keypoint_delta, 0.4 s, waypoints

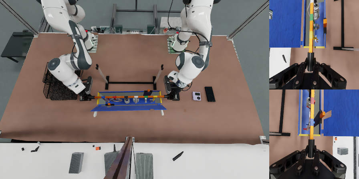R -335 800 196, 18 95 -26, 2 -27 -96, 27. L 263 800 204, -16 95 -27, -2 27 96, 27. Camera 1050, 0 95 31, 100 0 0

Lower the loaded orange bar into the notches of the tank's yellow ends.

R500509499501493475499508527 L500509502501492474500507525
